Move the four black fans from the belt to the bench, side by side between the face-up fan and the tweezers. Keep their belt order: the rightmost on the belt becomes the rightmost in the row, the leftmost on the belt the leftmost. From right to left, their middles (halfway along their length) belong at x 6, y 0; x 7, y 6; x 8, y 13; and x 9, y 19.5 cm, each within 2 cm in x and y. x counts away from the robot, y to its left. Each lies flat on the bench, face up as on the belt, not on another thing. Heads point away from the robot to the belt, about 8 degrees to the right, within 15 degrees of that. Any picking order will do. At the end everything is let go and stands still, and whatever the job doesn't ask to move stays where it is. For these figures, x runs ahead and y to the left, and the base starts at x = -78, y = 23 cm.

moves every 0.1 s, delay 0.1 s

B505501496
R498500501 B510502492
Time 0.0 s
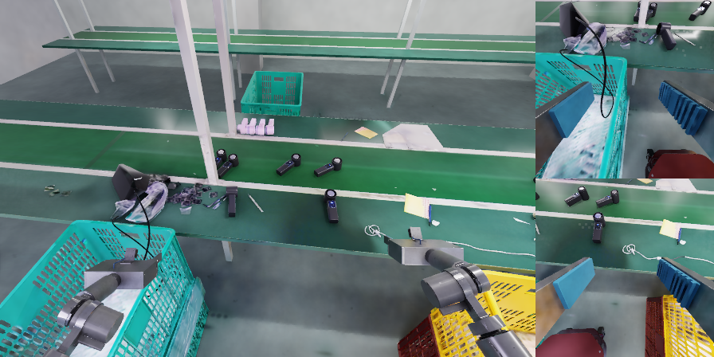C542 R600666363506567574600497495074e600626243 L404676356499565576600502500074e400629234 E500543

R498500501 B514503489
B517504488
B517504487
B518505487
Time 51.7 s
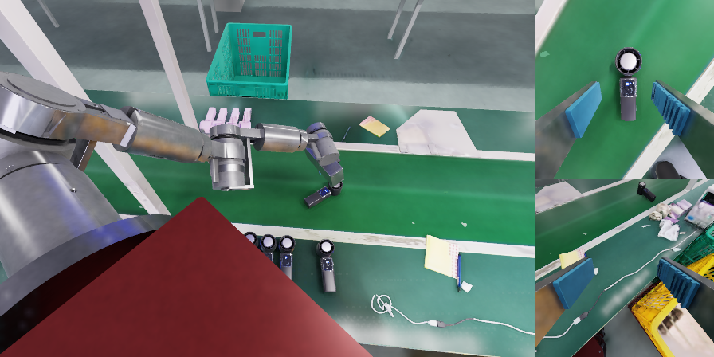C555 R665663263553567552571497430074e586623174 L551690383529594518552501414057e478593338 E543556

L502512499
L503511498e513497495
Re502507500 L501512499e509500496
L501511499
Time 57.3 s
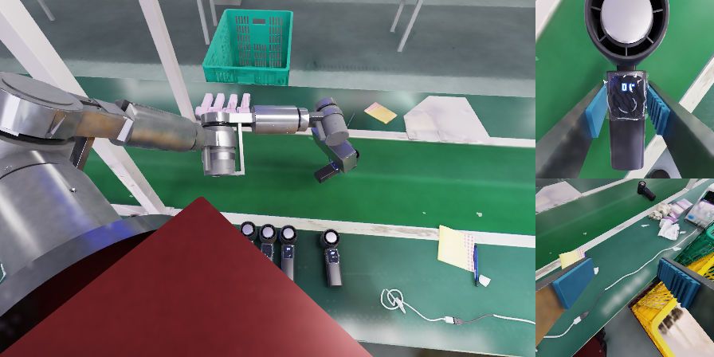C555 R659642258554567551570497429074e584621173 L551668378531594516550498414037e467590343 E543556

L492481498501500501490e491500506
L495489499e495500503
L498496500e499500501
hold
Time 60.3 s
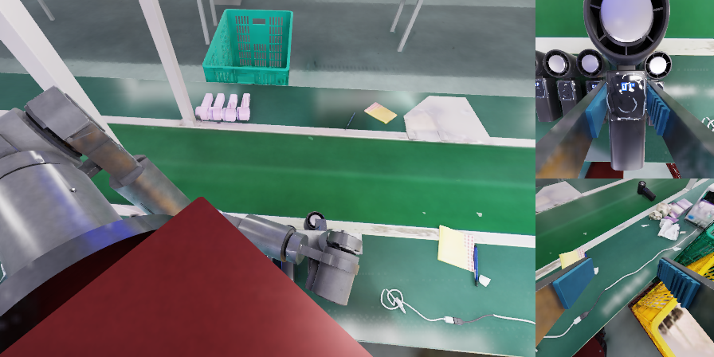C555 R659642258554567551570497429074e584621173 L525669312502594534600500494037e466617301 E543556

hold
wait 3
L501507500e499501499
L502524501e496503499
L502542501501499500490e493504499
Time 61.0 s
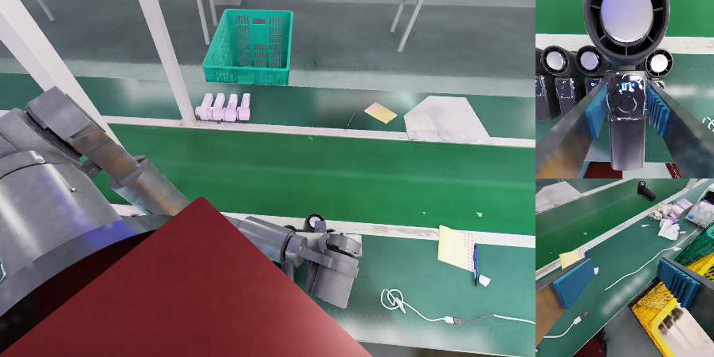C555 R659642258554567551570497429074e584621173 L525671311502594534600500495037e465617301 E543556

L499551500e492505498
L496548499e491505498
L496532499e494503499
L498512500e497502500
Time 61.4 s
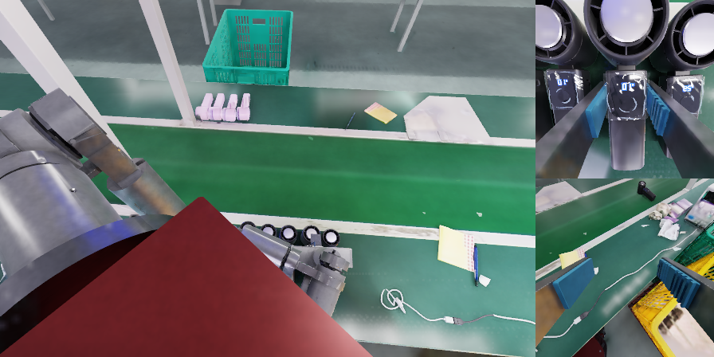C555 R659642258554567551570497429074e584621173 L525691311502594535600500496037e462619300 E543556

L499502501
hold
hold
hold
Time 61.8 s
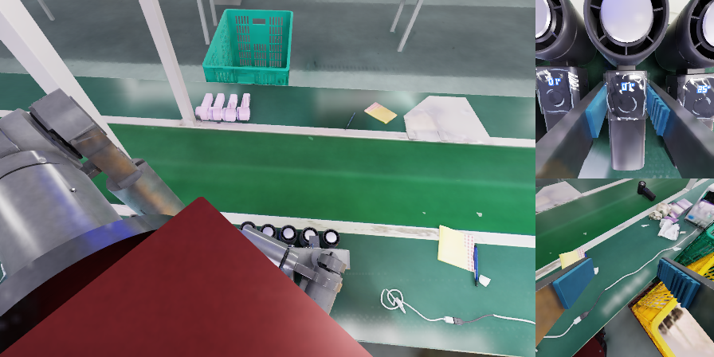C555 R659642258554567551570497429074e584621173 L524692311501594535600500496037e461619300 E543556

L500500500499500500521
L500501500499500500521
L500501499500500500507
hold
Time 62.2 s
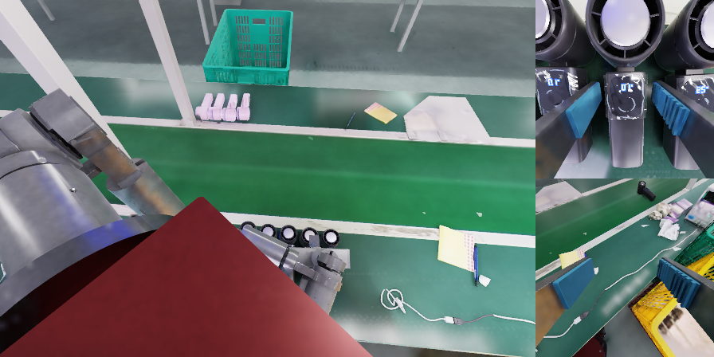C555 R659642258554567551570497429074e584621173 L524692311502594535600500496057e461619300 E543556

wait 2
L500492500
L500484500
L500472501
L500461501e503501487
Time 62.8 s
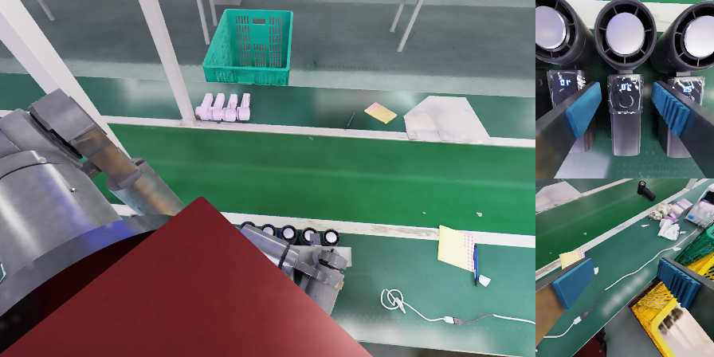C555 R659642258554567551570497429074e584621173 L524687311502594534600499496057e462619300 E543556

L500457500e505500484
L500458499
L501458500
L501457500
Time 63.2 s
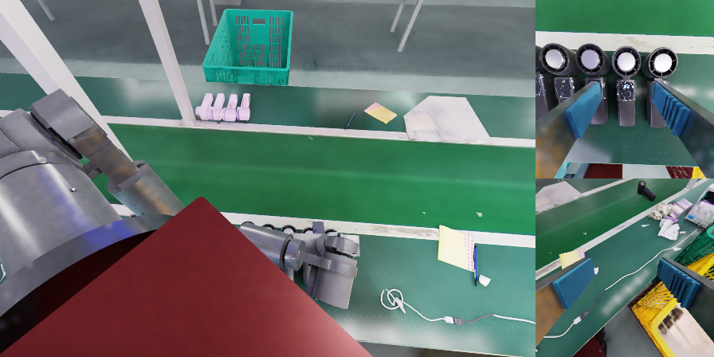C555 R659642258554567551570497429074e584621173 L524669311501594534600500496057e464618297 E543556

L500476500
L500495500
hold
hold
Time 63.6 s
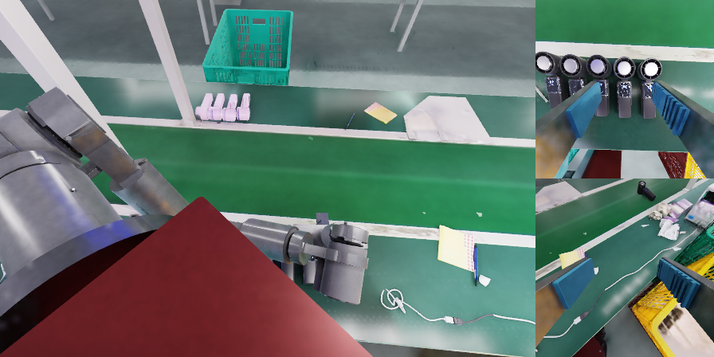C555 R659642258554567551570497429074e584621173 L525659311502594535600499496057e468616297 E543556

hold
hold
hold
hold
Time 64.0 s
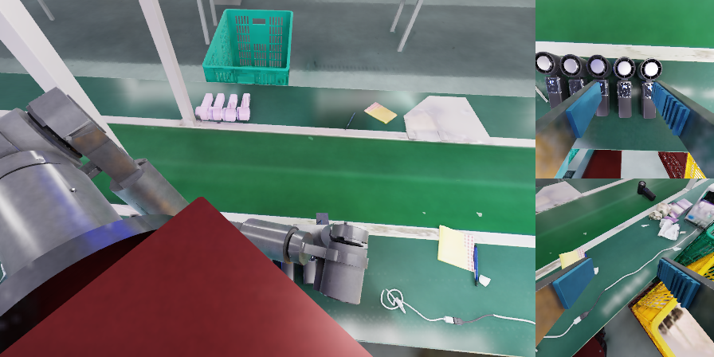C555 R659642258554567551570497429074e584621173 L525659311502594535600499496057e468616297 E543556

hold
hold
hold
hold
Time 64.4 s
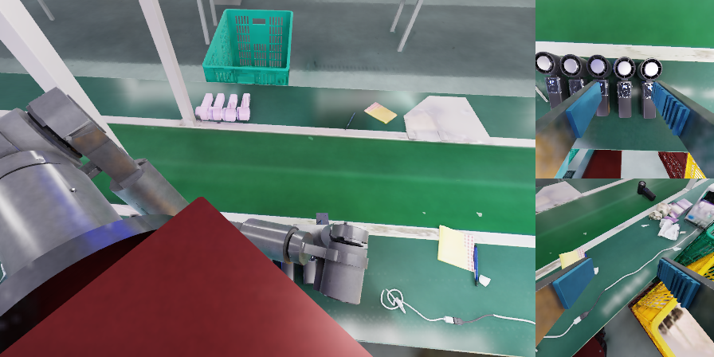C555 R659642258554567551570497429074e584621173 L525659311502594535600499496057e468616297 E543556

hold
hold
hold
hold
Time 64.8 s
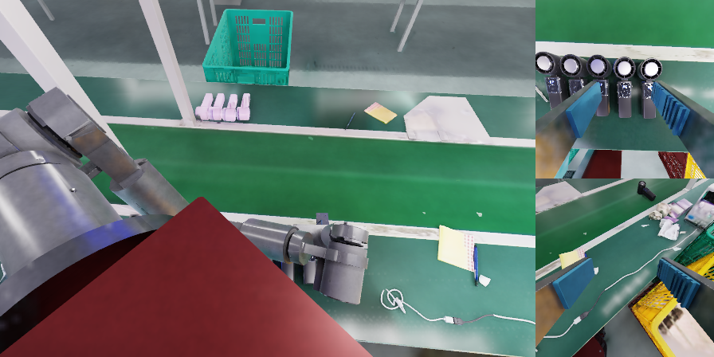C555 R659642258554567551570497429074e584621173 L525659311502594535600499496057e468616297 E543556

done
